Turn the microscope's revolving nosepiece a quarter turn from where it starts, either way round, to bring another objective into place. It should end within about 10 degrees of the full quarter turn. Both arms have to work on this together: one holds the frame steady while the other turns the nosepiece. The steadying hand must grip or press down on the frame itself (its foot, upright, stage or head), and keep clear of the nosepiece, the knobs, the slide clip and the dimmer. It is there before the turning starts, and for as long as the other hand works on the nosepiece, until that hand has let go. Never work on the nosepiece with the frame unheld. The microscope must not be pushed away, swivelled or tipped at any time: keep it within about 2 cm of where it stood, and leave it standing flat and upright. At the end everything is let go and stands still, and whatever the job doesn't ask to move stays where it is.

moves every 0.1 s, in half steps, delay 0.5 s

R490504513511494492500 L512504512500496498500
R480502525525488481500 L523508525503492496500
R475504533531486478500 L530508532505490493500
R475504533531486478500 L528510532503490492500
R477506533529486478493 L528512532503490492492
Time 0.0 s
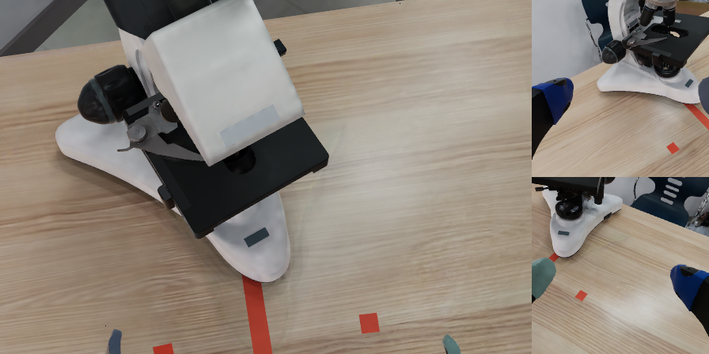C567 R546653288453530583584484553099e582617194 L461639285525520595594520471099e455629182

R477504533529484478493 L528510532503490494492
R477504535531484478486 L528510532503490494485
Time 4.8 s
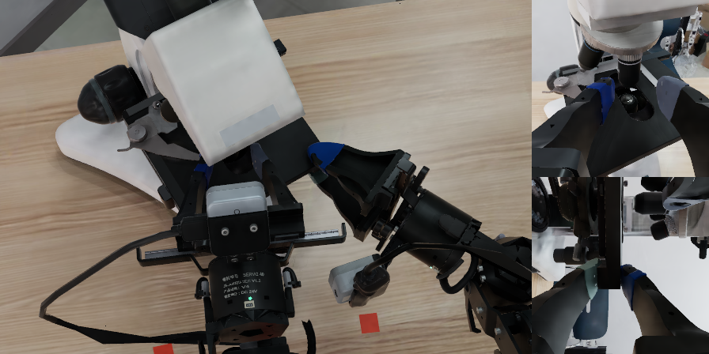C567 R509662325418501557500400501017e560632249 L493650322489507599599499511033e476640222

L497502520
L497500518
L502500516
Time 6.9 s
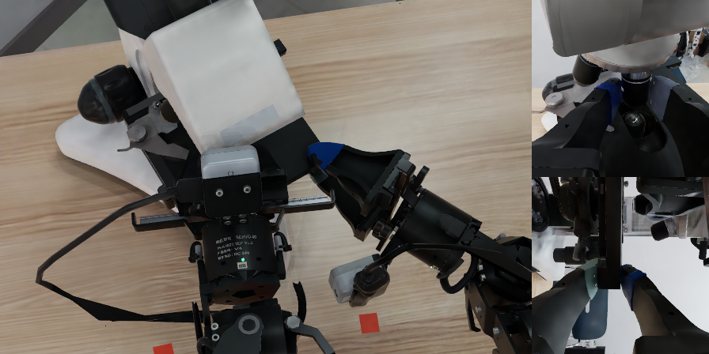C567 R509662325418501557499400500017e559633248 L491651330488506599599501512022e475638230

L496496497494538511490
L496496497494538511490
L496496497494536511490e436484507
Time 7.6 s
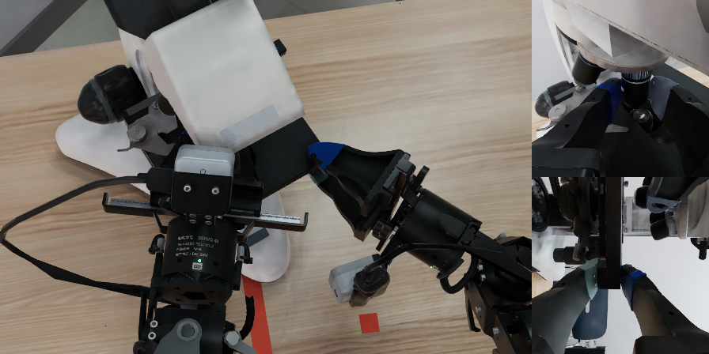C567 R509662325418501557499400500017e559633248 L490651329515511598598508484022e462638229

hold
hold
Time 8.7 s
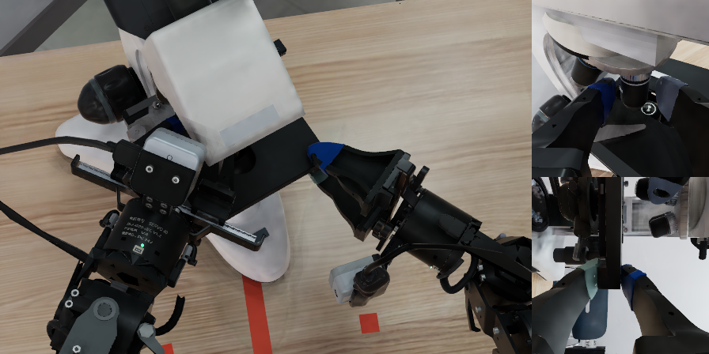C567 R509662325418501557499400500017e559633248 L489651329536517592592513462032e452635231

L502502498504464499500
L502504498504464499500
L502504498504462501500
L505508497502478500467
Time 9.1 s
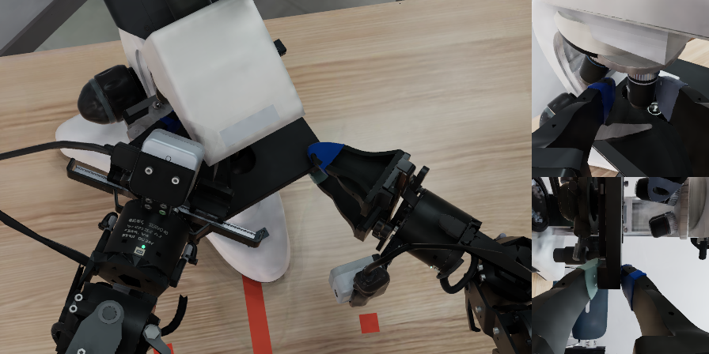C567 R509662325418501557499400500017e559633248 L487651330524515596595516473032e455636230

L505508497500496500467
L500506498498500500478
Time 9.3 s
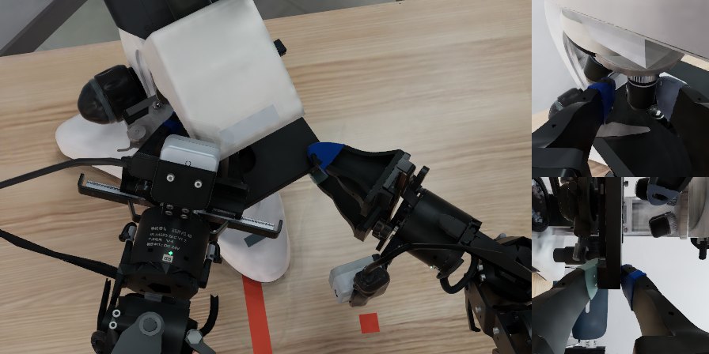C567 R509662325418501557499400500017e559633248 L487650330508512599598516490032e461637230

L500506498498500500477
L500506498500500500477
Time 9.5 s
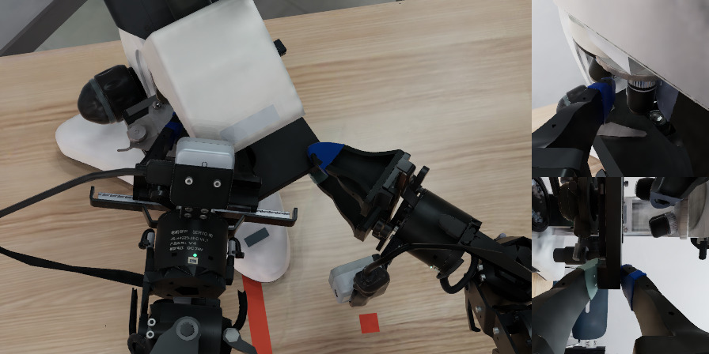C567 R509662325418501557499400500017e559633248 L487650330496510599599516503028e465638230

L498504498497516506490
L494506497493530509490
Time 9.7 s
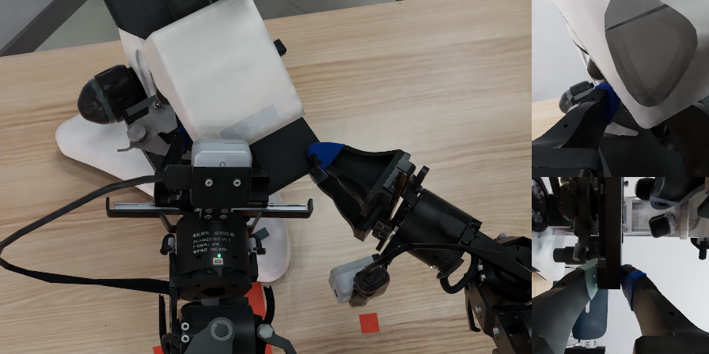C567 R509662325418501557499400500017e559633248 L488650330494510599599515504023e467638230

L494504499490536511490
L494502499492534513490
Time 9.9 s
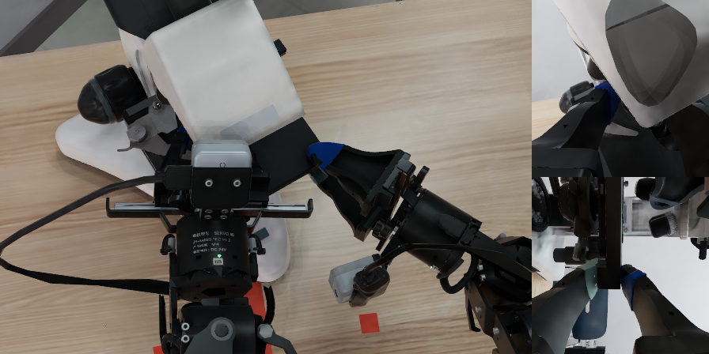C567 R509662325418501557499400500017e559633248 L488650330494510599599515504023e467638230

L494502499492534513490
L494502499492536513490
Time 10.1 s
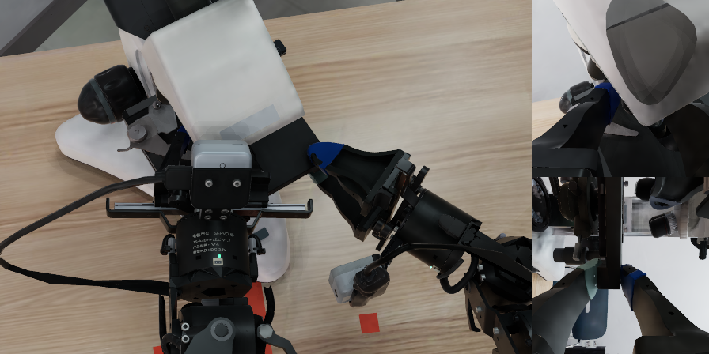C567 R509662325418501557499400500017e559633248 L488650330501510599598517497023e463638230

L494502501492536513490
L494500501492536511490
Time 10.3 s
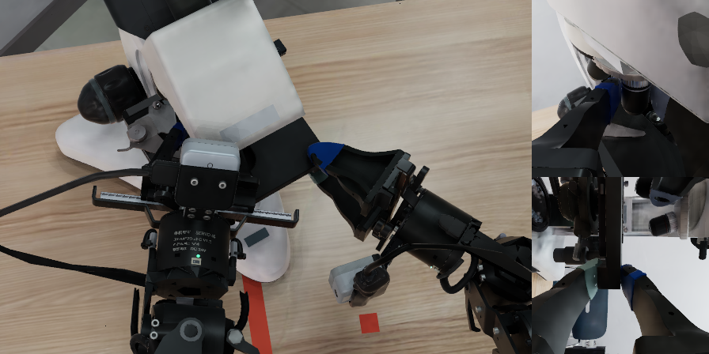C567 R509662325418501557499400500017e559633248 L487650330510512599597520487023e459637230

L494502501492536511490
L494502501494536513490
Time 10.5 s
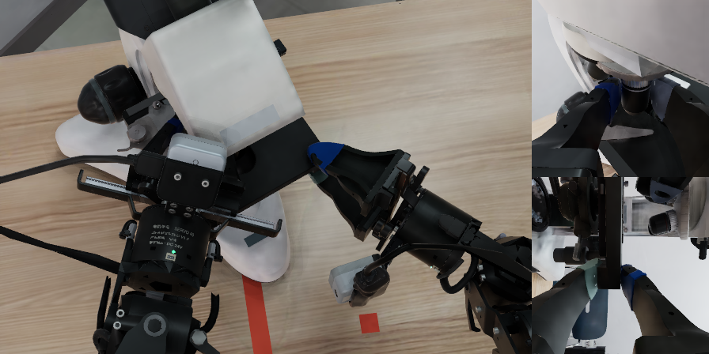C567 R509662325418501557499400500017e559633248 L487650330525516596593524472023e453635231

L493502503492536513490
L493504503492536513490
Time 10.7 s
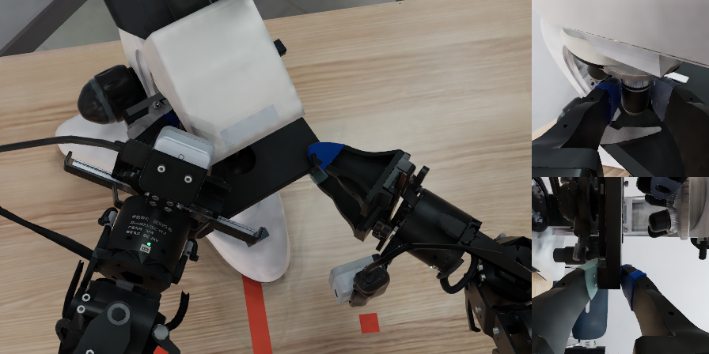C567 R509662325418501557499400500017e559633248 L486650330536519591588527460023e449633232

L493502503492534513490
L493504503492534513490
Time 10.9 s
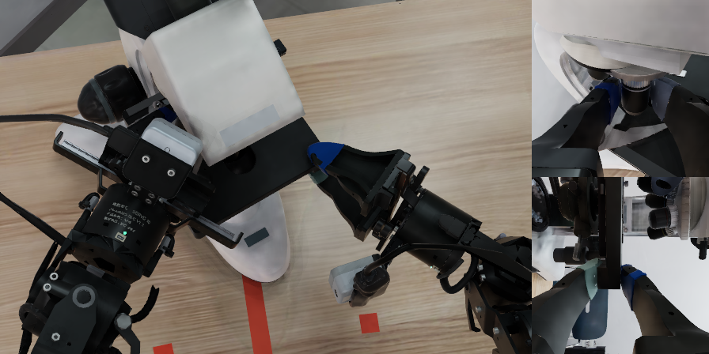C567 R509662325418501557499400500017e559633248 L486649331544522587582529451023e447631234

L495502505492536513490
L493504505492536513490
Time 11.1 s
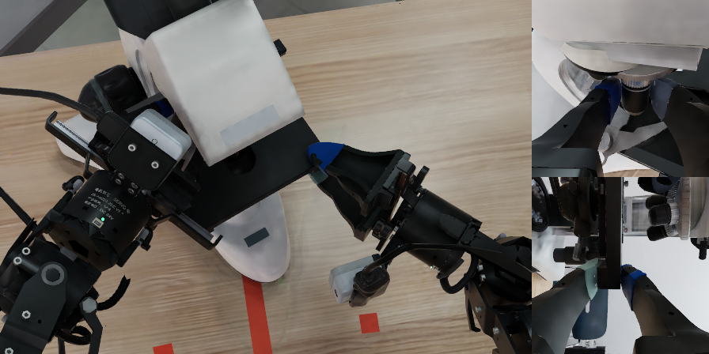C567 R509662325418501557499400500017e559633248 L486649331553526581575531441023e445628237

L493504503495520509490
L493506503497504508490
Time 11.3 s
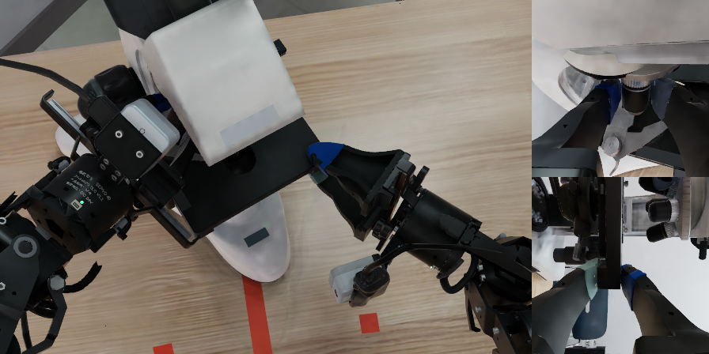C567 R509662325418501557499400500017e559633248 L485649331562529573566532432023e443624241

L498504500
L498504500
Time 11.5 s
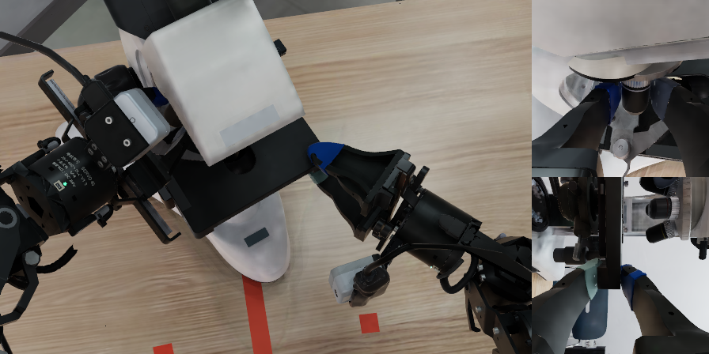C567 R509662325418501557499400500017e559633248 L485649332569533564555533423023e443620246

L498506500
L498506500
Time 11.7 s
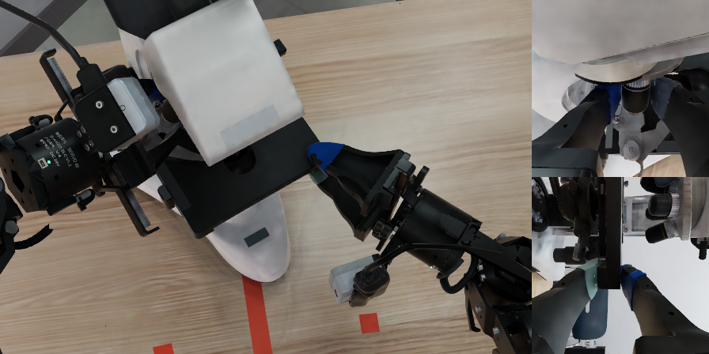C567 R509662325418501557499400500017e559633248 L485649332574536557547533418023e444617249

L498504500
L498504500
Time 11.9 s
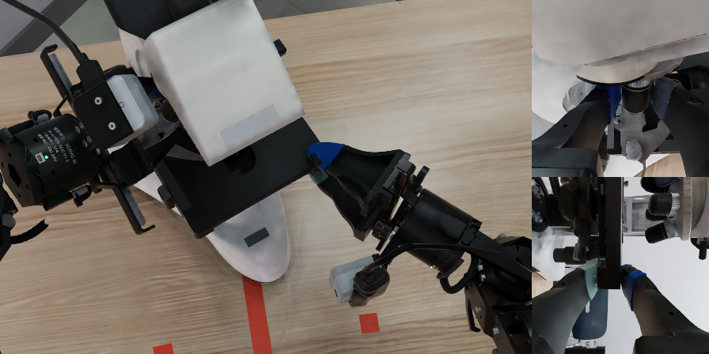C567 R509662325418501557499400500017e559633248 L485649332574536557547533418023e444617250

L498504500
hold
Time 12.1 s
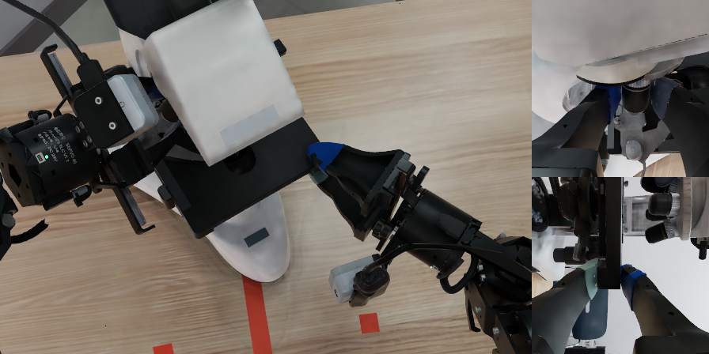C567 R509662325418501557499400500017e559633248 L485649332574536557547533418023e444617250

L500504500500500502514
L500504500500500502514
